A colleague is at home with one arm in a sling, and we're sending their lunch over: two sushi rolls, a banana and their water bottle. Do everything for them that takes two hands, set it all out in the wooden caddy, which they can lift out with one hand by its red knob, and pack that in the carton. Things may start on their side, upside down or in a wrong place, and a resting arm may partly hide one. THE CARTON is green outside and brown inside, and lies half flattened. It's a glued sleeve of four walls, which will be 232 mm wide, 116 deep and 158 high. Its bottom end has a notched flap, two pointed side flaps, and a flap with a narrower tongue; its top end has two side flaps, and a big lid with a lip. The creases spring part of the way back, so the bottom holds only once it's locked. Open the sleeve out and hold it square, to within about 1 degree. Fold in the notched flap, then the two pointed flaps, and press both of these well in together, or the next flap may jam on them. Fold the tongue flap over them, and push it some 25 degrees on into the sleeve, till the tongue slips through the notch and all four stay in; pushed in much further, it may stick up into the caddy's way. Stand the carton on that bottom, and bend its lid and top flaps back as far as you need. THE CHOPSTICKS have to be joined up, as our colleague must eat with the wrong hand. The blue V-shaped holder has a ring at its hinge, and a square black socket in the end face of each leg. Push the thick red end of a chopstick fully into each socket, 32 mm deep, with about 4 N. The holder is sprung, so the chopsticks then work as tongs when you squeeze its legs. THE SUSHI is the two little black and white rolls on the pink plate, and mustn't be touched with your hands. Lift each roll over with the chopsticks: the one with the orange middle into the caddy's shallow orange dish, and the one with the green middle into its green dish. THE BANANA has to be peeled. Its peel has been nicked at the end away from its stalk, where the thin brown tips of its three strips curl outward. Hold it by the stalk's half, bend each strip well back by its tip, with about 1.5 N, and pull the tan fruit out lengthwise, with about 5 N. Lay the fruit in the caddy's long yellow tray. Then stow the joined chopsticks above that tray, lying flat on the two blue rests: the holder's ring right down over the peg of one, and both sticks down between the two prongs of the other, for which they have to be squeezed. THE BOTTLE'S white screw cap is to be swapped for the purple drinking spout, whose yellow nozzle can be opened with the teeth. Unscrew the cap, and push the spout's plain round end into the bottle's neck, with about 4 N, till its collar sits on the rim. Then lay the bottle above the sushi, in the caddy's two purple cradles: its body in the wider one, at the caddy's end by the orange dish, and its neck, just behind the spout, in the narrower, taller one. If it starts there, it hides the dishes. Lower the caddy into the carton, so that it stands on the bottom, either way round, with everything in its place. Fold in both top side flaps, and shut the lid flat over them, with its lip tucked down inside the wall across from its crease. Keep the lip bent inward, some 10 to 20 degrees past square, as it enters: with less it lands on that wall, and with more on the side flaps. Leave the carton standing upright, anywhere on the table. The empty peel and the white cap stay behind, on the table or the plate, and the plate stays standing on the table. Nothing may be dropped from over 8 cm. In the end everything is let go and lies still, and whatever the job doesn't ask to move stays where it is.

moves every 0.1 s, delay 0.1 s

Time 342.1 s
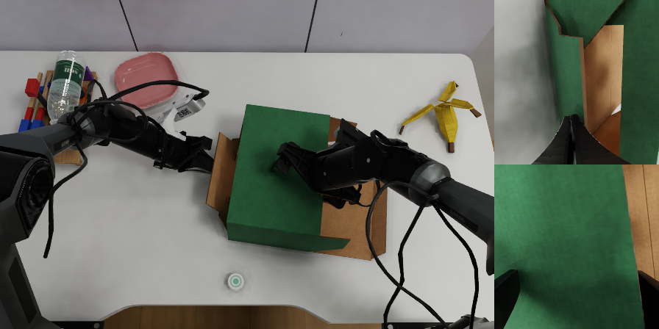C567 R527687322464592518583540461093 L490698335578561489561421493000

R508530469487494493500 L538496490497502488500
R506529471488494493500 L533496489497503491500
R503528472489494493500 L529497488497503494500
R501527474490494494500 L528498488497503495500
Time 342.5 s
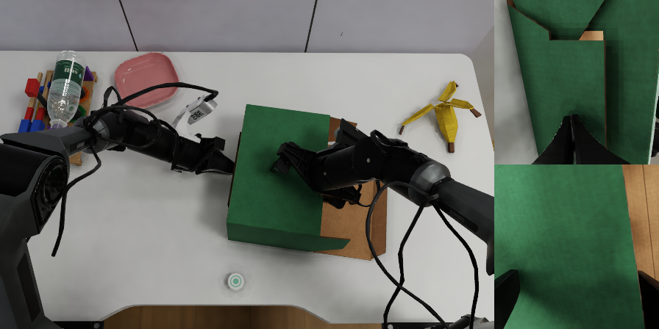C567 R527687322464592518583540460093 L497698334583554488554416494000

R500526474490493494500 L529498486497504496500
R499526475491493494500 L531498485497504496500
R500526475491493494500 L530498485497504496500
R499526474490492494500 L532498484497504496500
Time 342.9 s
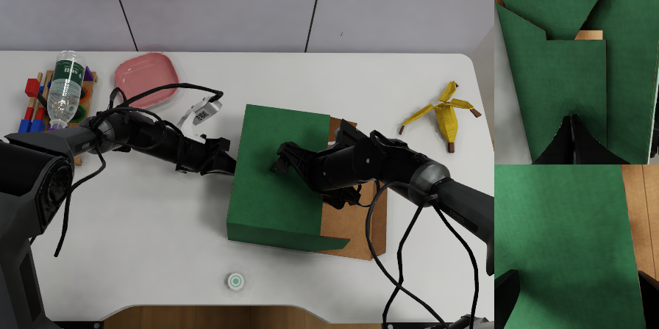C567 R527687321464592518582540460092 L499698334583554488554416494000

R499526475491492494500 L532498483497505496500
R498526475491492494500 L534498482497505495500
R498526475491492494500 L530497483496504495500
R498525475491492494500 L525497484496504496500
